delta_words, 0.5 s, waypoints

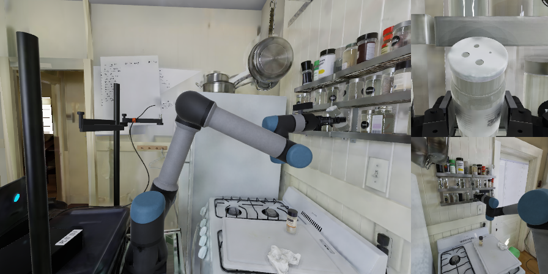R 542 -40 692, 99 -12 5, 5 -1 -100, 40. Camera 512, 0 8 100, 100 -5 0

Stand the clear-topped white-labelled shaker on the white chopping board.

R left 79 down 3 near 7 tipleft 8 close 40
